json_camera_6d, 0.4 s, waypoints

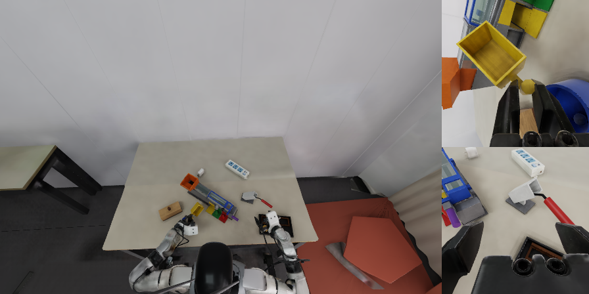R 222 366 942, -34 -30 89, 92 -32 24, 80. L -164 395 991, 36 -22 91, 2 97 23, 13. Camera 1093, -3 -65 -76
{"right": {"position": [0.222, 0.366, 0.942], "rotation": [-0.209, -0.898, -0.386, 0.916, -0.318, 0.244], "gripper": 0.080}, "left": {"position": [-0.164, 0.395, 0.991], "rotation": [0.932, 0.062, -0.356, 0.022, 0.973, 0.228], "gripper": 0.013}}

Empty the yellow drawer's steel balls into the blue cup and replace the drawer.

{"right": {"position": [0.222, 0.366, 0.942], "rotation": [-0.208, -0.898, -0.386, 0.916, -0.317, 0.244], "gripper": 0.080}, "left": {"position": [-0.141, 0.402, 1.004], "rotation": [0.879, -0.204, -0.431, 0.179, 0.979, -0.097], "gripper": 0.000}}
